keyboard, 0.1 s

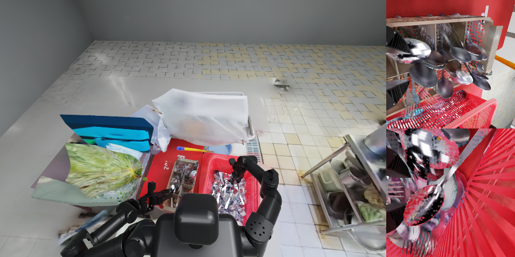R 321 1290 464, 2 99 -10, 97 0 25, 37. L -194 1162 349, 60 62 51, 80 -41 -44, 39. Camera 1337, -2 77 63, 100 2 0

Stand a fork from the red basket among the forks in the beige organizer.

R> a1 x37
